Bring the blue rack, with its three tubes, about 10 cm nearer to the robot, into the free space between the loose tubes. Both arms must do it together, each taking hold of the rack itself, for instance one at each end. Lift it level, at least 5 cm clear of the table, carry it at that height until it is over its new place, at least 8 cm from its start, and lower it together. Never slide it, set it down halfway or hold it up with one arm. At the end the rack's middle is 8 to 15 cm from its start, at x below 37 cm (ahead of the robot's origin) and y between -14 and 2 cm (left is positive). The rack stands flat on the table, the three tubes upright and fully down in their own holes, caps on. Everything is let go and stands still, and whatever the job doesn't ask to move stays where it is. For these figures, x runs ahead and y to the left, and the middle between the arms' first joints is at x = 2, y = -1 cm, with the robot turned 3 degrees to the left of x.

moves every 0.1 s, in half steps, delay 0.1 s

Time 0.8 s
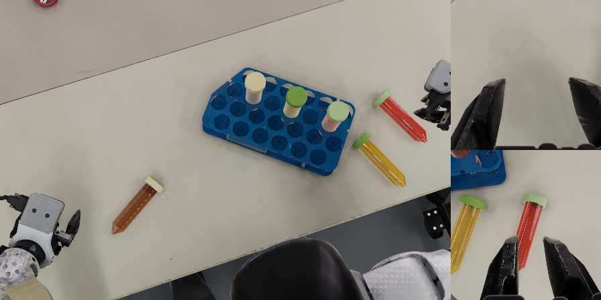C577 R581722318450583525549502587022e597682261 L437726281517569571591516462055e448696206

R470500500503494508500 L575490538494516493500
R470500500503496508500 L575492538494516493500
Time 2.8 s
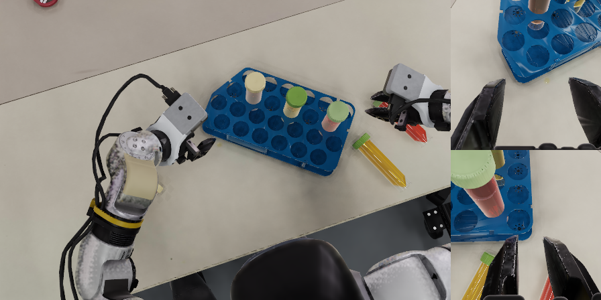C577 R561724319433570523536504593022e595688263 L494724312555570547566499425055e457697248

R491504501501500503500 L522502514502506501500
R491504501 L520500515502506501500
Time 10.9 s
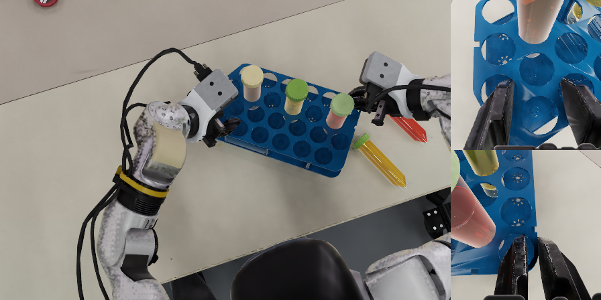C577 R550718317431570519535510593011e593687267 L504719315559571538561493421040e463692257

R464494431506502502491 L465490435508500506490
R468496437 L471492440506502502490
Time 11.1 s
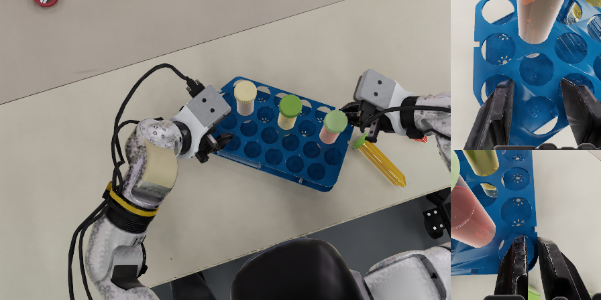C577 R547718311430569520535509593011e595689262 L501719309558571539560494421040e459694252

R474498443 L477496447
R483510458 L483508463
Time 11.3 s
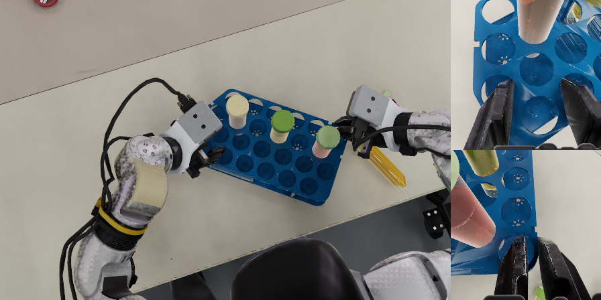C577 R543717304430568521535508593011e596691258 L498718302558571540560496420040e455696247

R487522469 L488520471
R494534482 L495532487
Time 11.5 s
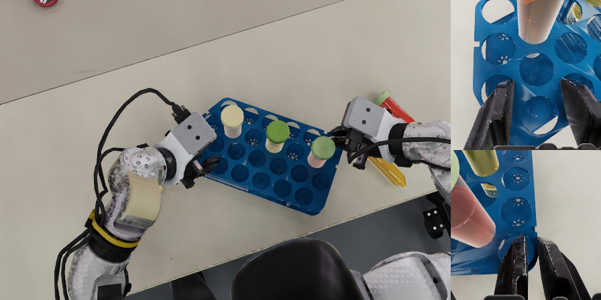C577 R542718302430568521536508593011e596692257 L497719300558571540560496420040e454696245

R497540492 L497538497
R499546497 L499542502
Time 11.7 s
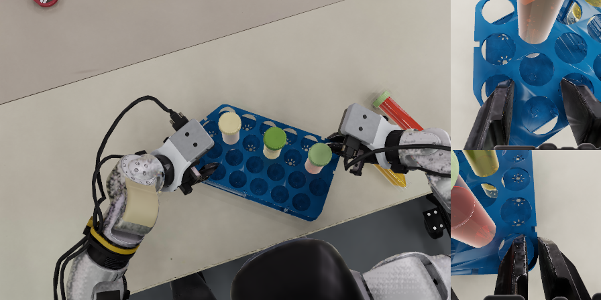C577 R541721301430568521536508593011e595693255 L496722298558570540560496420040e454698242

R501548498 L501542503
R501534498 L503530503
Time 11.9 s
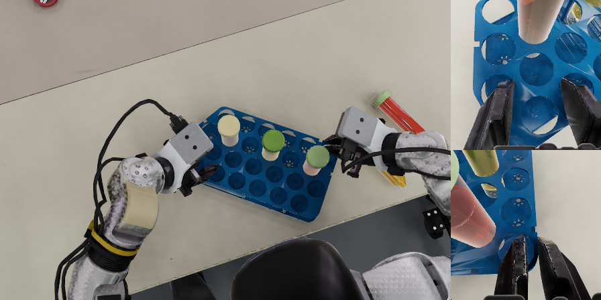C577 R541725301430568521535508593011e595694254 L496726298558570540560496420040e454700241

R502530496 L503528503
R502530496 L504528502
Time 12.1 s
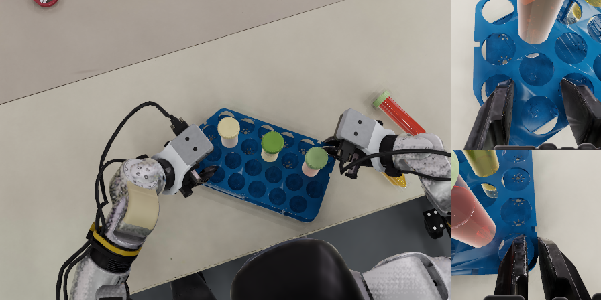C577 R541726301430568521535508593011e595695254 L496727298558570540560496420040e454701240

R502530496 L504526502
R502526496 L504522502
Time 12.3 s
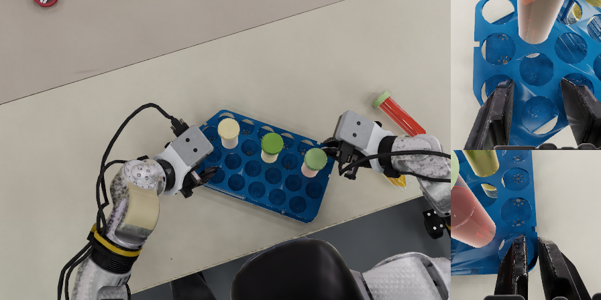C577 R541729301430568521535508593011e594696253 L496730298558570540560496420040e455702239

R502524496 L504522502
R502526494 L504522500
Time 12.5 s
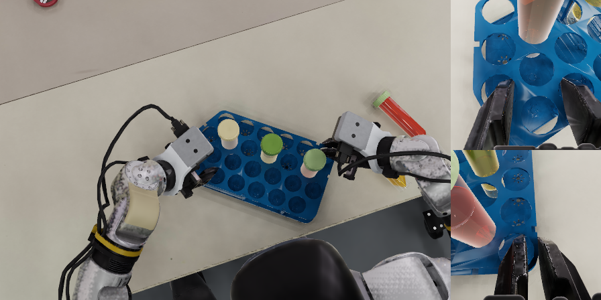C577 R541730301430568521535508593011e594696253 L496731298558570540560496420040e455702239

R502522494 L504518500
R502522494 L504518500
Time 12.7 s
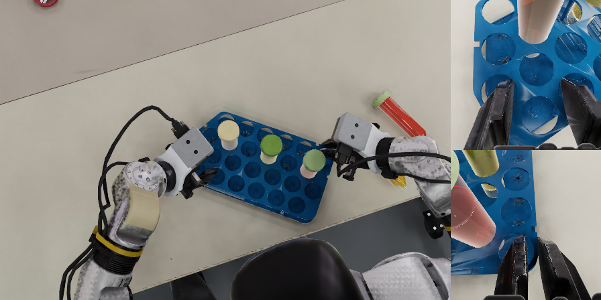C577 R541731301430568521535508593011e594697253 L496732298558570540560496420040e455703238

R502522494 L504518502
R502518494 L504516500
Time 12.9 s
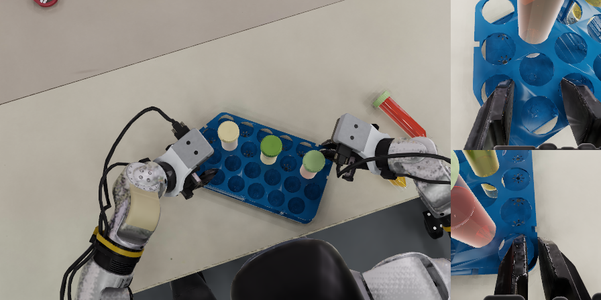C577 R541732301430568521535507593011e594697252 L496734298558570541560496420040e455703238

R502514494 L504510500
R502510494 L504506500
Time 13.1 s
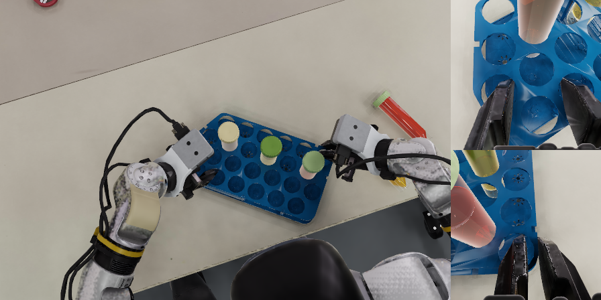C577 R541733301430568521535507593011e594697252 L496734298558570541560496420040e455703238

R502508494 L504506500
R502508494 L504506500
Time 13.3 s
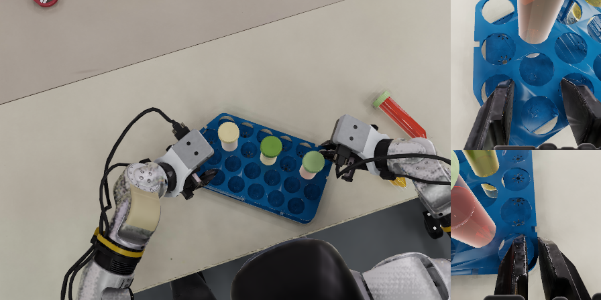C577 R541733301430568521535507593011e594697252 L496734298558570541560496420040e455703238

R502508494 L504506500
R500506496 L502504501
